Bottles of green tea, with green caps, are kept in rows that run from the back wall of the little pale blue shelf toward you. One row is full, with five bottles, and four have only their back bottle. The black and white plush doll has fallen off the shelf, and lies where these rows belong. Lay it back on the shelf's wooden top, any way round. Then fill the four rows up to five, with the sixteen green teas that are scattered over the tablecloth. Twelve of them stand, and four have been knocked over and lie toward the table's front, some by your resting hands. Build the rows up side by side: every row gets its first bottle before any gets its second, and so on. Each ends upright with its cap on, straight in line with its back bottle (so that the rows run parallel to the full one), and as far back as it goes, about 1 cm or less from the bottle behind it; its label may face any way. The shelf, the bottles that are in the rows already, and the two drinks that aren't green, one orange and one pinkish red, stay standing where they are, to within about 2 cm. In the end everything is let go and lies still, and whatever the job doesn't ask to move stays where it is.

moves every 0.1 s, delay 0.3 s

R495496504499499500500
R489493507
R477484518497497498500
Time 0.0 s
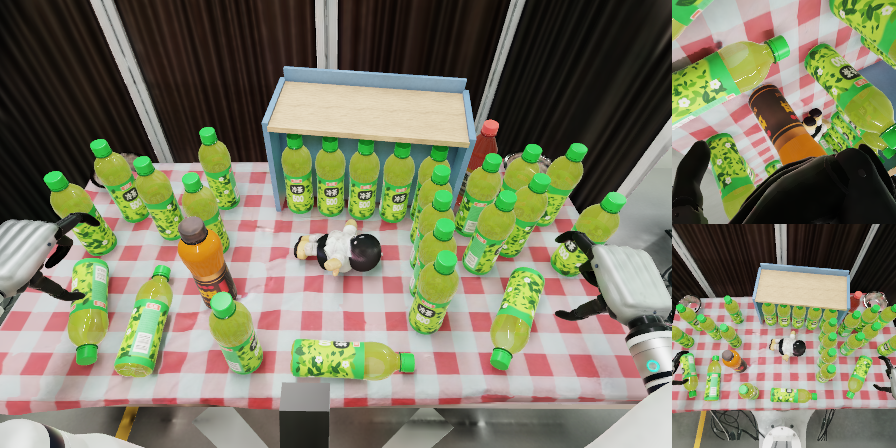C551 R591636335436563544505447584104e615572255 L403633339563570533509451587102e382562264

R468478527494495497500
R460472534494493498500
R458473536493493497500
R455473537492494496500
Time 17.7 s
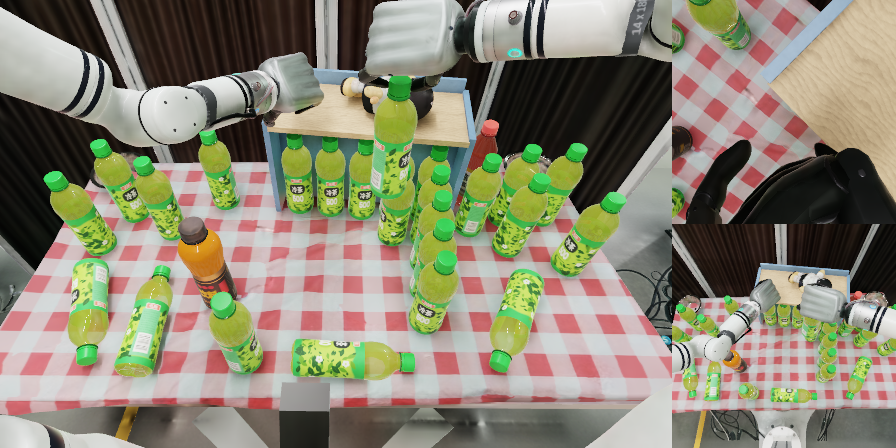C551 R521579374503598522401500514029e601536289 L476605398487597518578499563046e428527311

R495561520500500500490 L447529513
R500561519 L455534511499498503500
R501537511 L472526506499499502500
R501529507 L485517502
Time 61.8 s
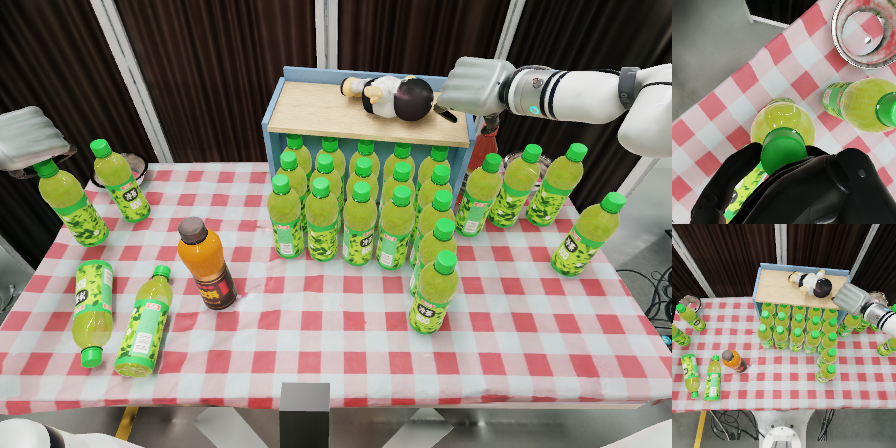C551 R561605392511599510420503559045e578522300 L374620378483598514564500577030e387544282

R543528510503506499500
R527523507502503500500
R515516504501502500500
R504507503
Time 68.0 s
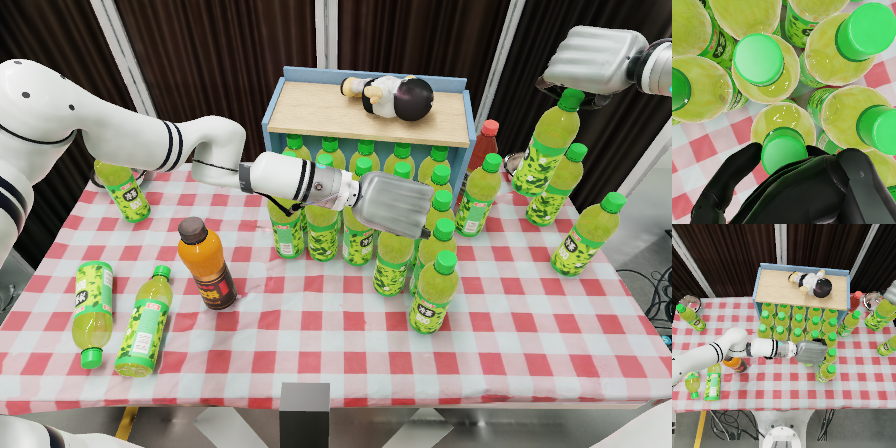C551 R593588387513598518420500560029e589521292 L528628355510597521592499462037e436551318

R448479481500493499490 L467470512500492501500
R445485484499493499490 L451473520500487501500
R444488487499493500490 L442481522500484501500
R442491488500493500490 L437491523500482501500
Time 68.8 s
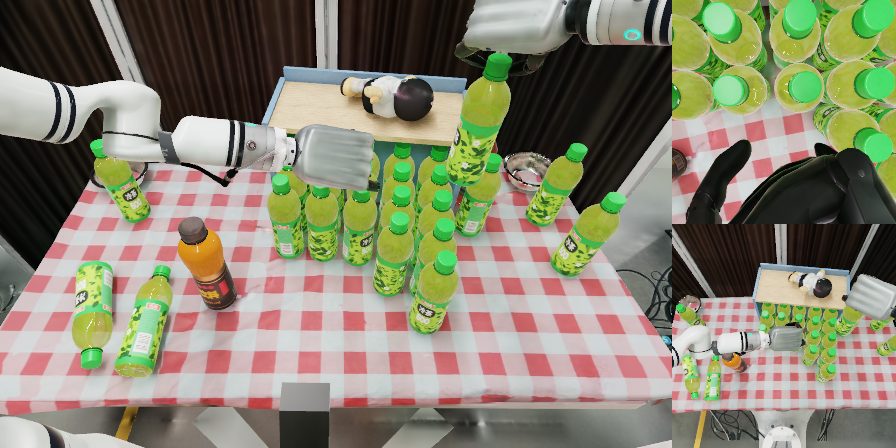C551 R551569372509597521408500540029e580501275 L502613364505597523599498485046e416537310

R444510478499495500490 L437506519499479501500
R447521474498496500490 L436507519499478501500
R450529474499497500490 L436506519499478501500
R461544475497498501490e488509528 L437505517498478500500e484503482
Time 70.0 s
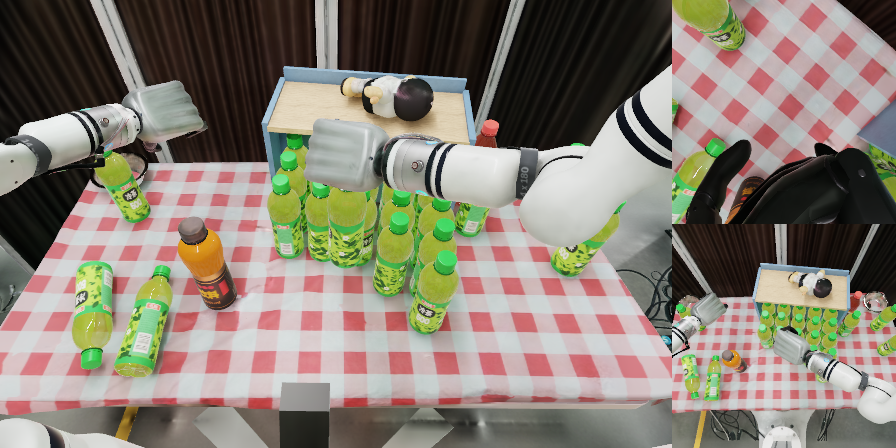C551 R506606354506597522403500523029e565515299 L426614390484597519574499567046e391541289

R504522500 L451519512498487500500
R500510500 L467516508499492502500
R499504499 L482513503498496501500
R499502498 L493508500
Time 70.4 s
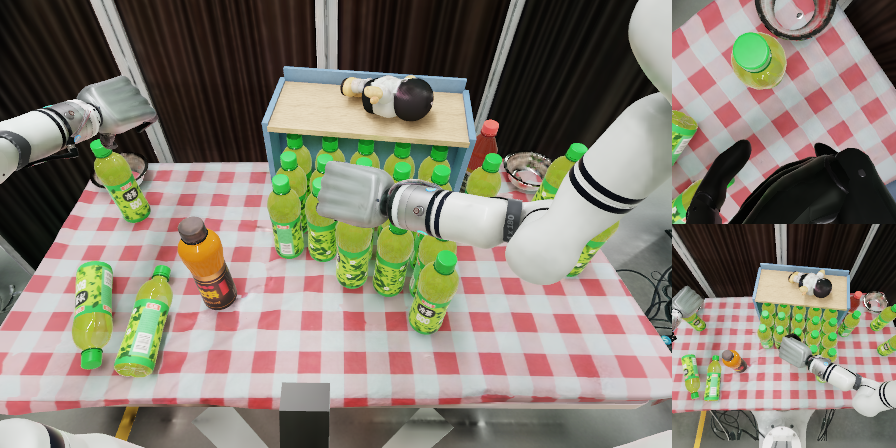C551 R509623355506598521403500523029e565529308 L402618397482597514556498583046e391546289

R499502498 L497505499
R499501498 L501504498
L501504498
L501504498
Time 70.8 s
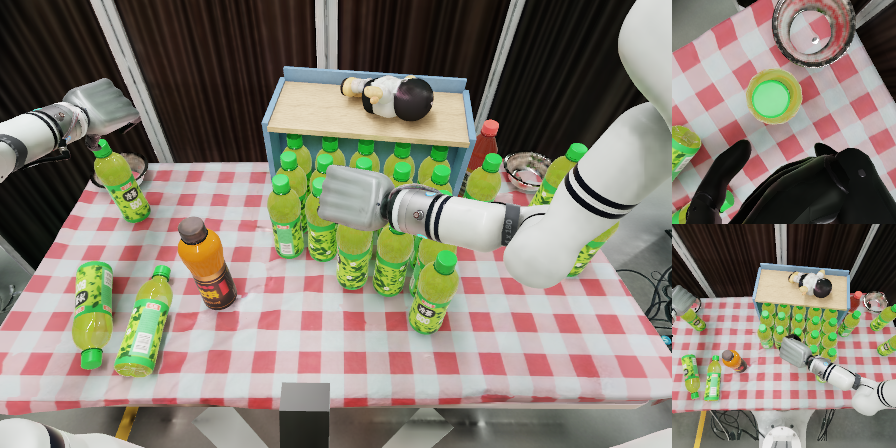C551 R509625356505598521403500523029e565531309 L395621399481597512551499586046e392549291

L501504498
L501502498
L501502499
hold
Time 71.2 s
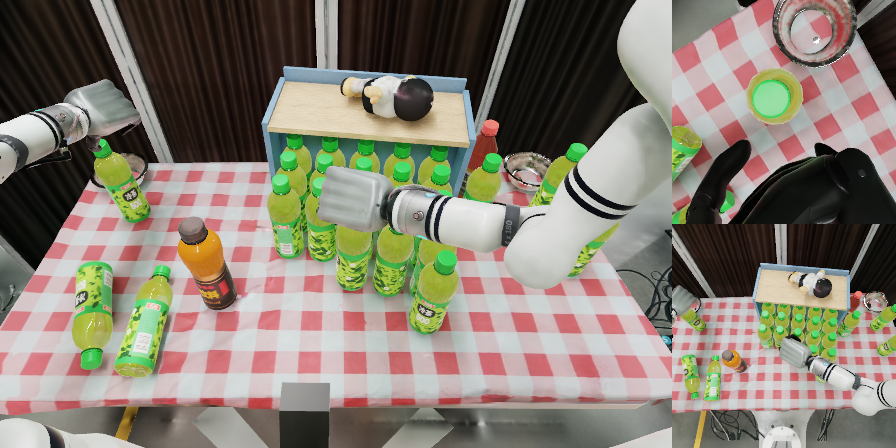C551 R509625355505598522403500522029e565531309 L395621399480597512551500586046e392550291

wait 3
R501502501 L494500501
R502504502 L489501503
R503507504500499500490 L481503506
R503509505 L478505508501500502500
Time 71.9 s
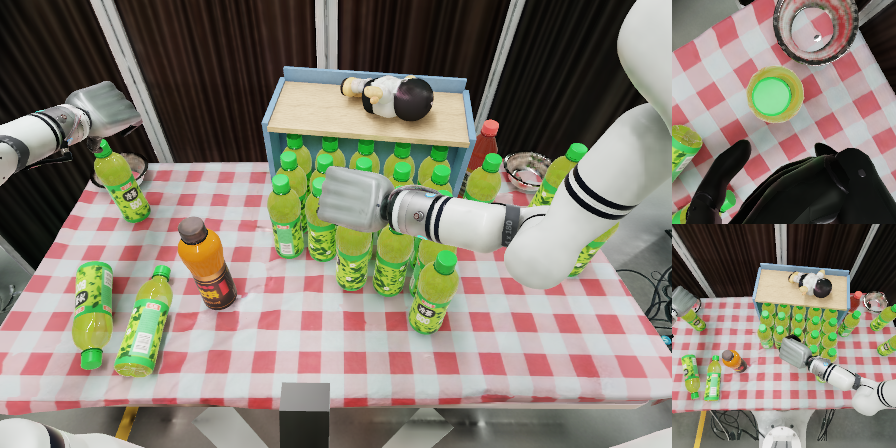C551 R509625355505598521403500522029e565532309 L395622399481598511551500586046e392550291

R503508504 L484510506
R501506502499500500490 L492514504
R500502501499500500528 L498513502
R500501501500500500528 L500511501
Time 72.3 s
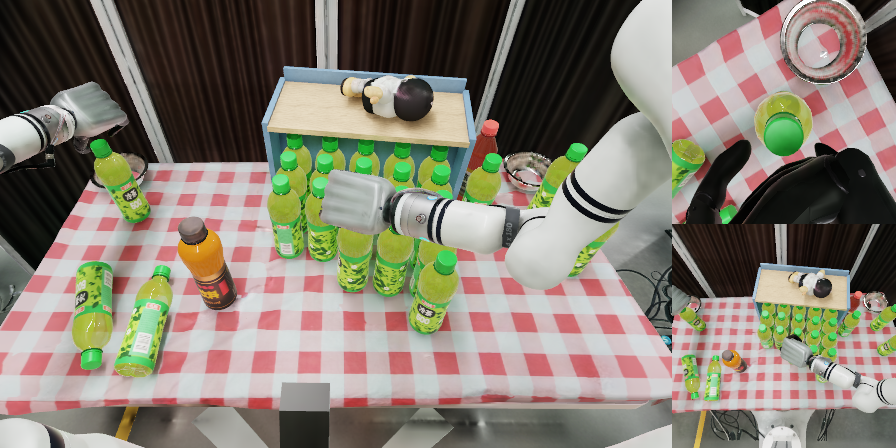C551 R510628357505598521402500521029e566534310 L387624401481598511549500587046e394550294

R501494501500500500517 L502505501500500500460
R503489500500500499506 L501502500500500500460
R513478502500502498500 L501499501500500499477
R523472504499503499500 L500499501500500499477
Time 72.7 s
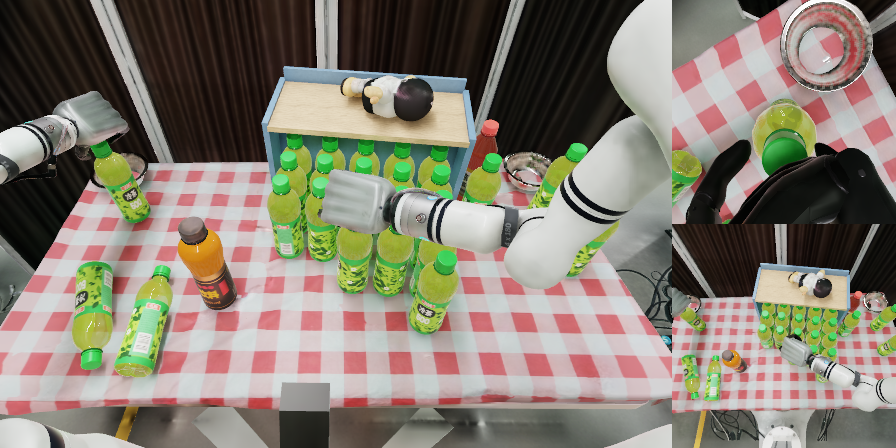C551 R510628357503598521402499521044e566534310 L385629402480597511550500587038e396554296

R541475507499506499500 L501495501501501500477
R555483506500507498500 L501491500
R563492504500509497500 L500482501
R563496503500510498500 L498473503
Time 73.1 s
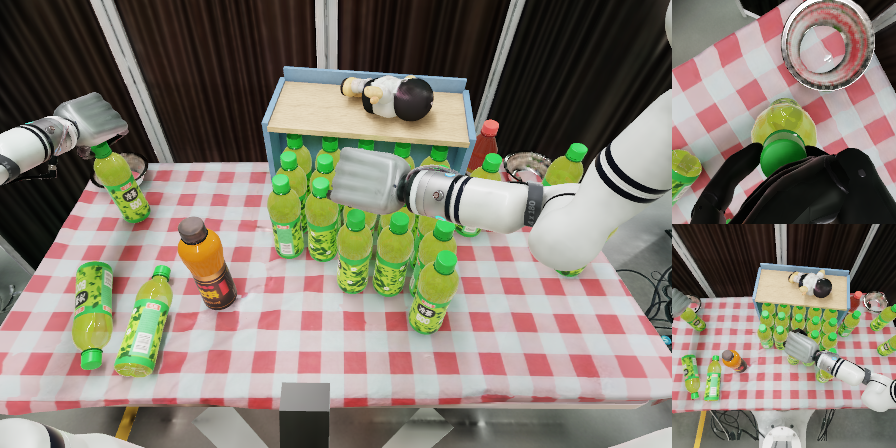C551 R516617359503598521403498524045e570526305 L385629402480597511550501587029e396554297

R563500502499510499500 L498473504
R564502503499510499500 L499479504
R564503504500511498500 L500488503
R563504503500511498500 L500492503
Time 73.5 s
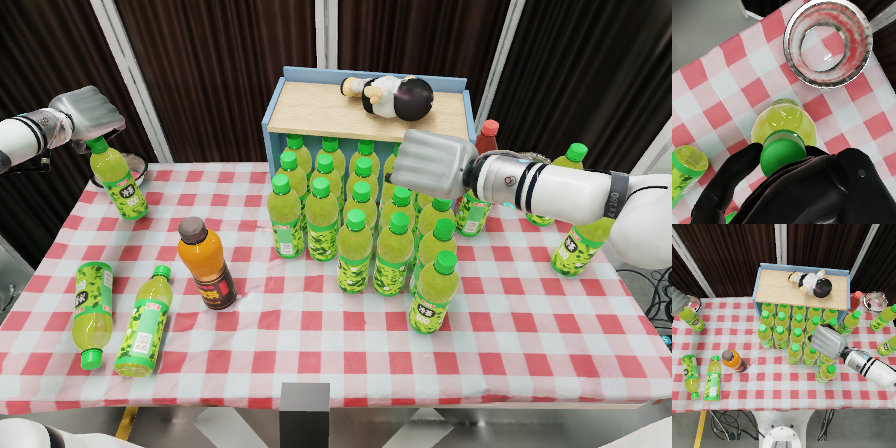C551 R539613361506598521407499536045e580521298 L385624401480598510550501586029e395550295

R563504502499511499500 L501495503
R564504502500511498500 L500494503
R564503502500511498500 L500494503
R563503501499510499500 L500493503
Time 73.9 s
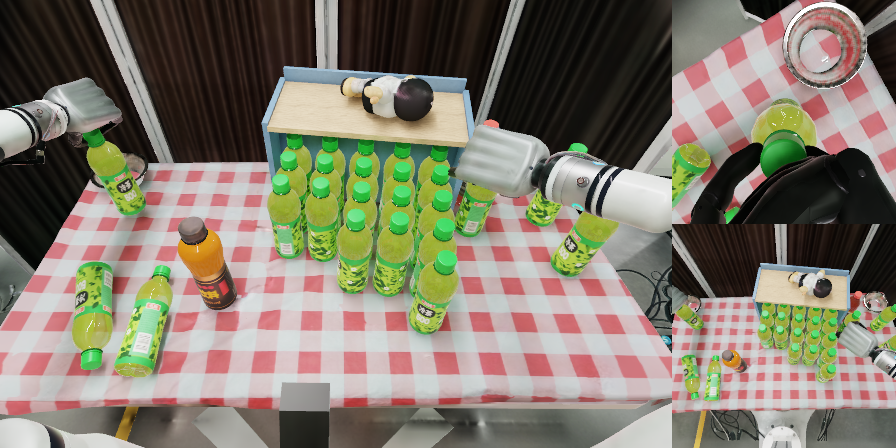C551 R564613362509598519413499549045e588522294 L385621401480598510550501586029e395548295

R564504502500510498500 L500495503
R563507502500509498500e518516492 L500497502
R556512503499508499500e517521495
R551514505499507499500
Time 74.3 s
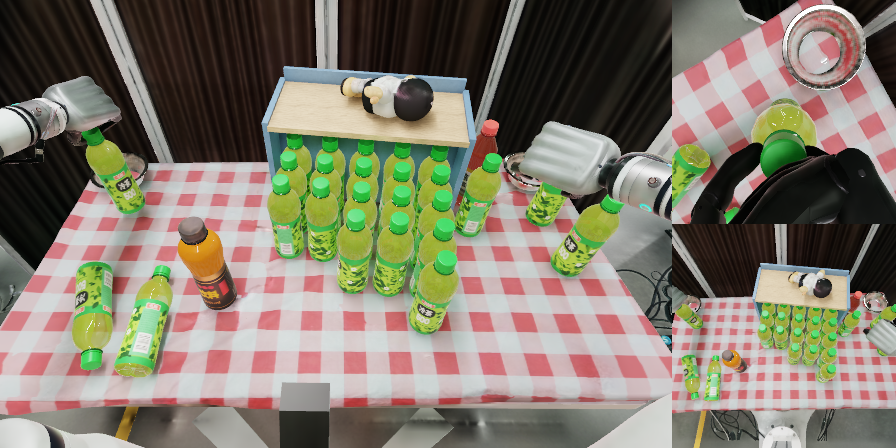C551 R589613364513597518421499561045e594525291 L385620401480597511550500587029e395547295

R534514504499505499500
R522511502500503499500
R510507501
R505504500
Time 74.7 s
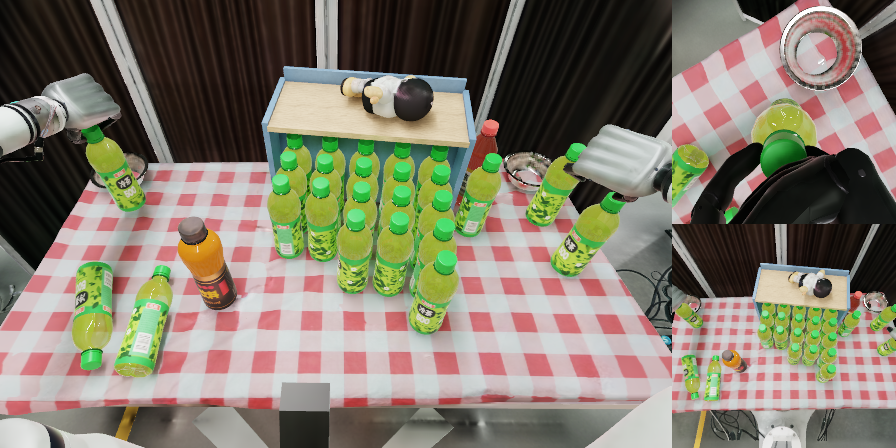C551 R610617366515597517427499569045e600532289 L385620402481597512550500586029e395547295

R502502500
R502502499
R502503499
R502503499
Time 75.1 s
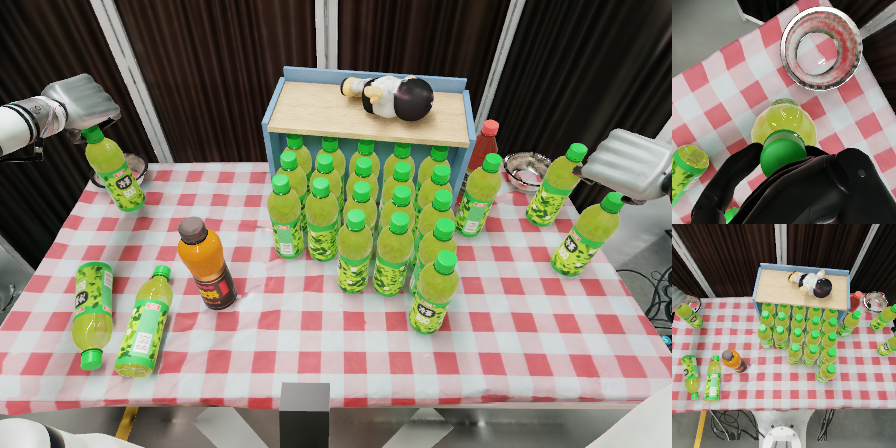C551 R613618366515597517428499570046e601536290 L385620402481597511550500586029e395547295

R502502499
hold
hold
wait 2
R505502502 L506498497499502500490
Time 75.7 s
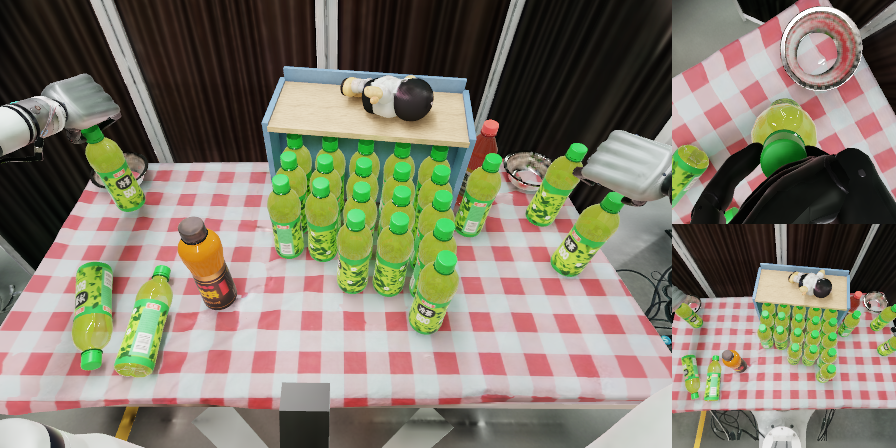C551 R614619366515597516429500570046e601536290 L385620402481597511550500586029e395547295

R510504503 L512496495499503500490
R514510504 L527493488500509500490
R517515505 L537492481501512500490
R512518503 L545494477501517500490
R506517502 L549494476500519499490
R501513501 L550496474500522500490
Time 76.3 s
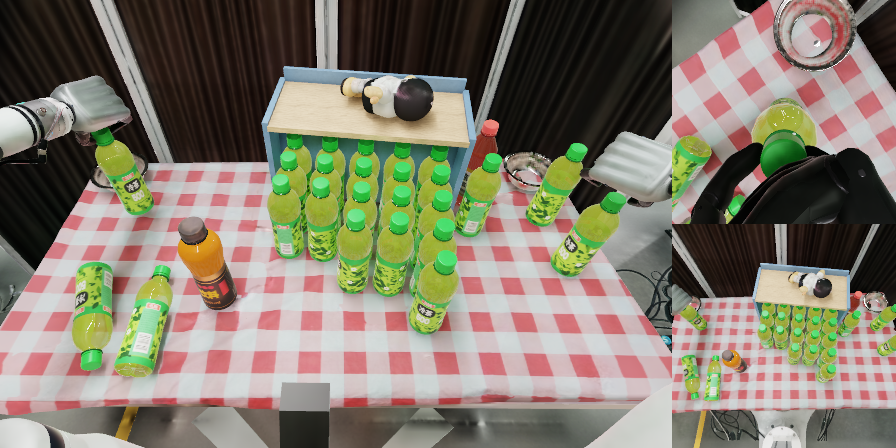C551 R619621367515597516429499571046e602541290 L394619398481597512558501581029e394544293

R500510501 L549497474500522500490
R499505501500500500460 L549498475501523501490
R499502500500501500460 L550499477501523500490
R499500500500500500477 L549501477500523500490
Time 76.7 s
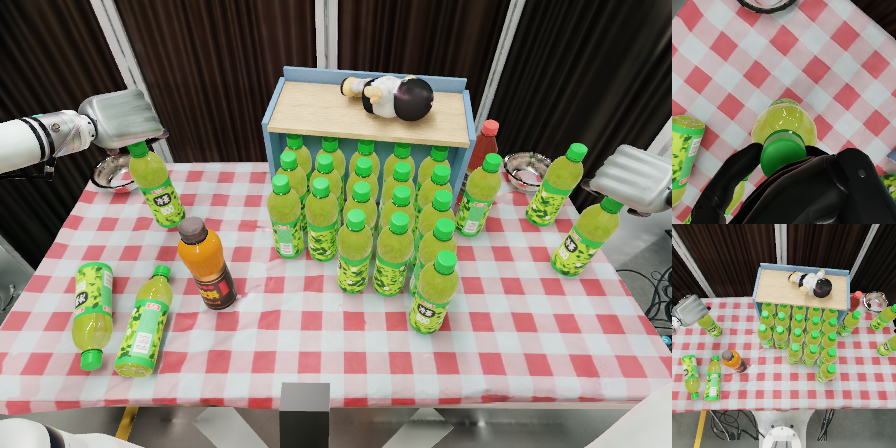C551 R622628368516597516429500570046e604549290 L414617387486598517579500561029e393539290

R499500501500500500476 L548502477500524500490
R499496501500500500476 L548503477500524500490
R499492500 L549504476500523500490
R500483501 L549504473500523499490
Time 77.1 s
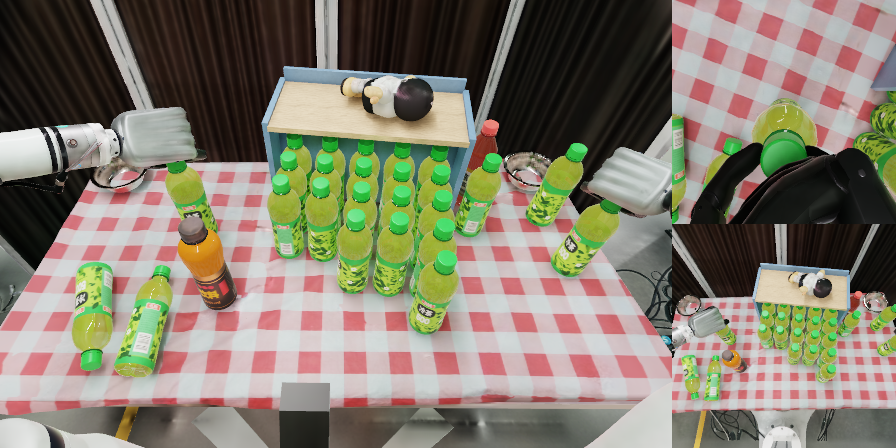C551 R622628368516597516429500571029e604549290 L434617378492597521595501532029e395537293

R501475503 L549504470500523499490
R501475504 L549505468500523499490
R500481503 L550505466500523500490
R499488502 L554507477500521500490
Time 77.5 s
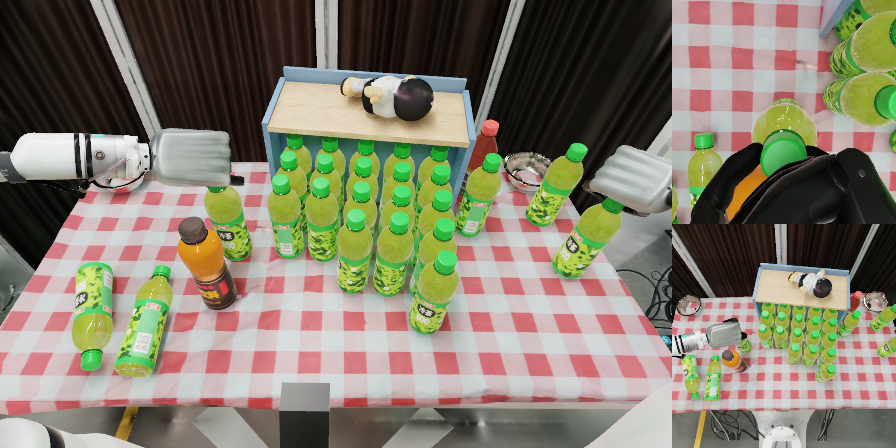C551 R622626367516598514430501571029e604546290 L454619367500597523600501499029e399539298

R499492503 L558508487499519499490
R499495503 L553507496500514499490
R499495503 L545507499500509499490
R499495503 L530506502500504500490
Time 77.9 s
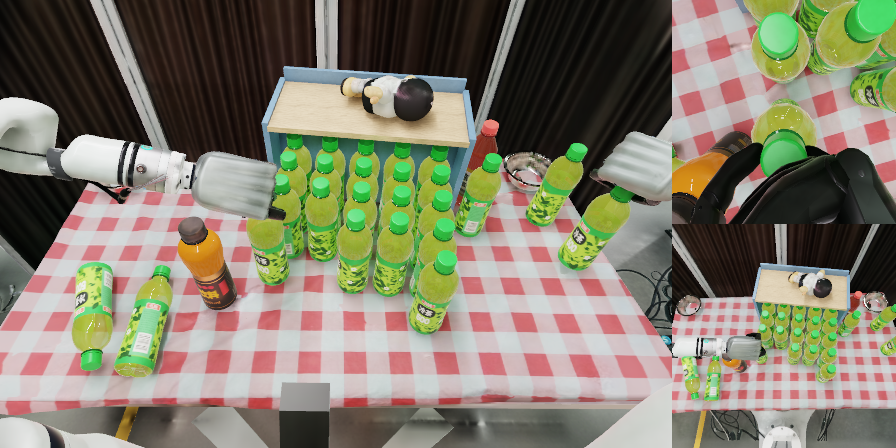C551 R622621367516598515430501571029e603542289 L474622357506597521595501468029e407542306

R499495503 L520506502
R500496502 L510503502
R500497501 L504501501
R500498501 L502499501
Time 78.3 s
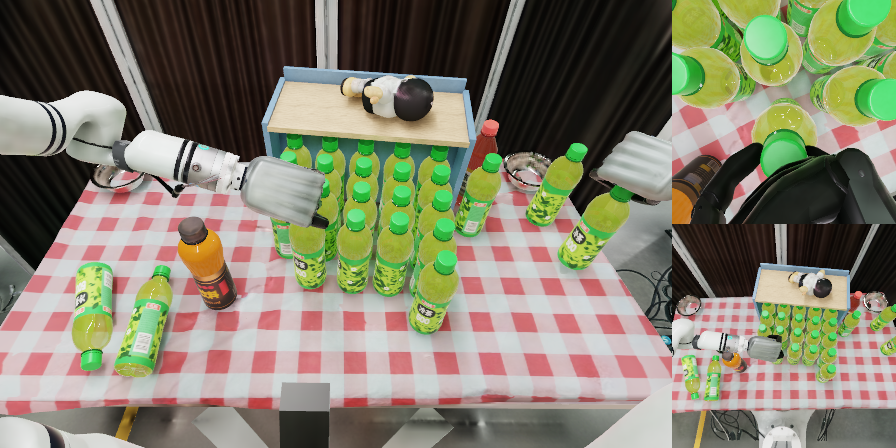C551 R622621368516598515430501571029e603542290 L490624357509597521590501457029e416547312

hold
hold
hold
hold
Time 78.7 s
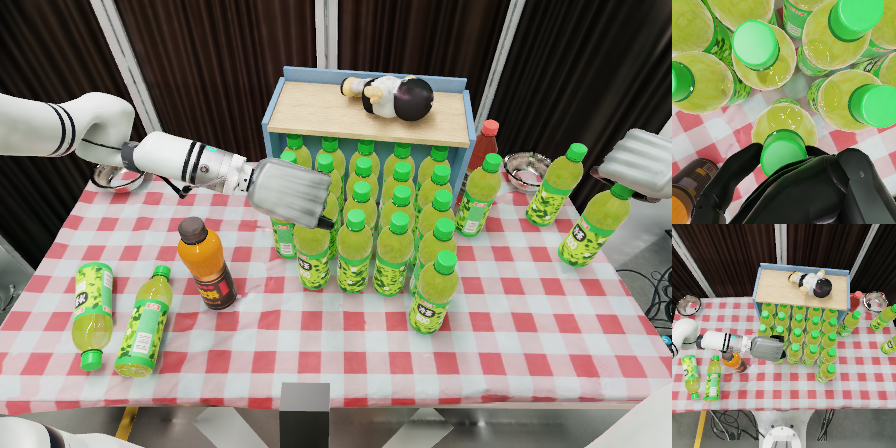C551 R622620368516597516429500571029e603541289 L491625357508597521590501457029e418548313

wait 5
R495495499 L500502502
R490489499500499500490 L501503504
R476477498500497500490 L502506505
R465470495499496499490 L503508505
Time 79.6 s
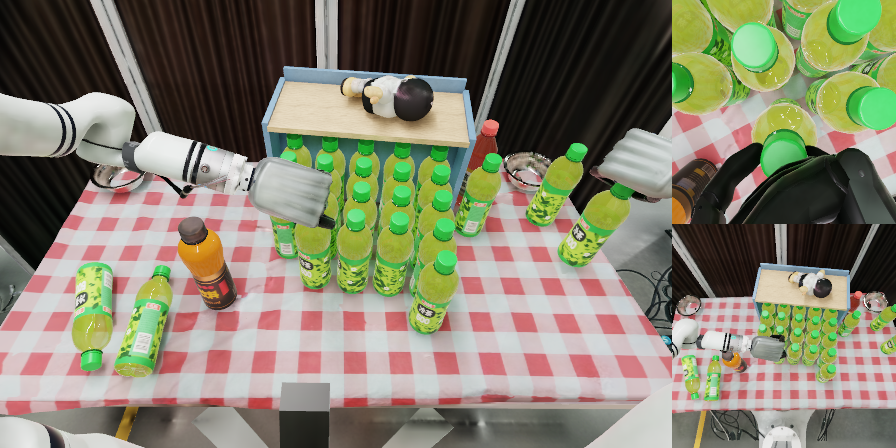C551 R621619368516597516429500571029e602540289 L492625357509597521591501458029e418548313

R456463495500495500490 L502509503
R454461494500495500490 L500508501
R452460493500495500490 L499505499500501501529
R452460493500494500490 L499502499500500501529
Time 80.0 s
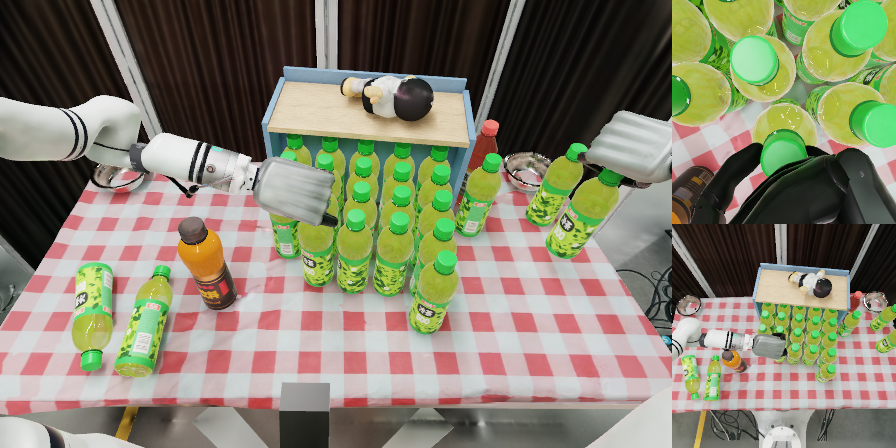C551 R609609367515597517426500567029e598528288 L493627360509597521591500458029e420551314

R452461493500494500490 L497494500500500501518
R452462493500494499490 L493489501501500502505
R451464493500493499490 L477483503499497503500
R450465493500493499490 L461480504496493505500
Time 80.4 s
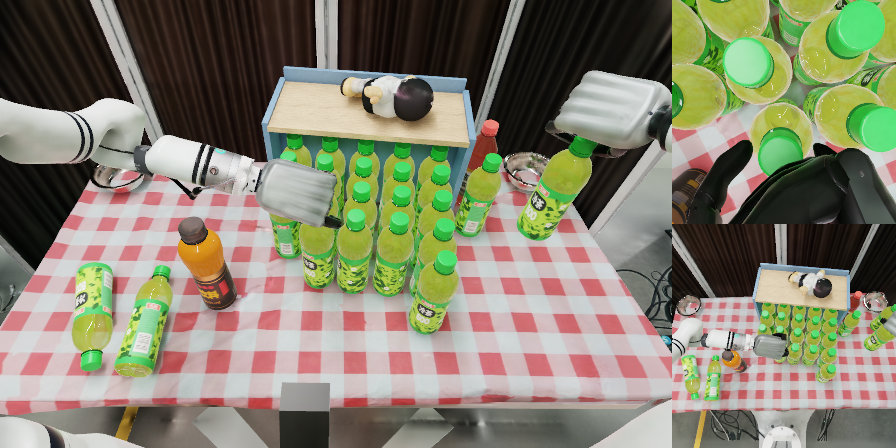C551 R589593364513598518421499561029e590511280 L494627360510597521591500458045e420552314

R447469492500493499490 L443492509494488508500
R444472492501493498490 L436505511492486510500
R442478492500493498490 L434519511491484511500
R441481491500493499490 L436525512491483511500
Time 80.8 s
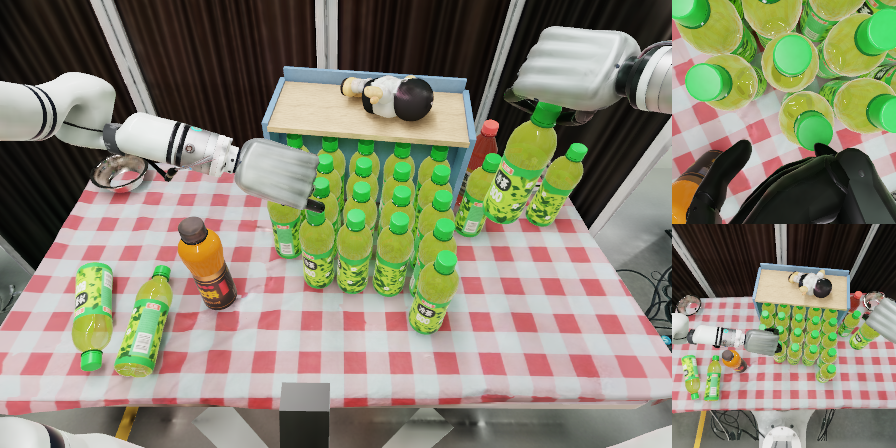C551 R568578361511598518416499554029e585501268 L484619361505598517593501464045e416544311

R440485491501493499490 L436532510490482512500
R440489491501494499490 L438534509490482512500
R439494489500494499490 L441538504489482512500
R437499488499494499490 L442540501489483512500
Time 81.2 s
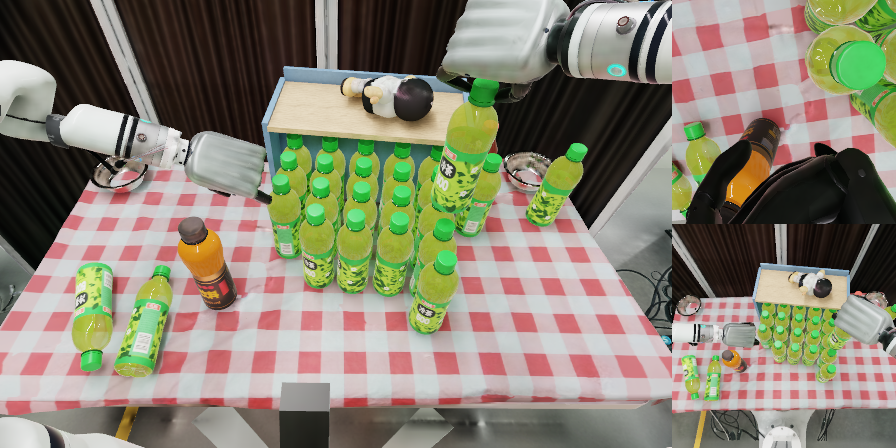C551 R544569358510598520411500545029e583498260 L459625366490599503598510486045e411541308

R437503487499494500490 L444543496489484511500
R437506486498494501490e475495521 L446546492490485511500
R437512486497495501490e463494522 L455547484491487510500
R437516487498495501490 L462545478492489509500
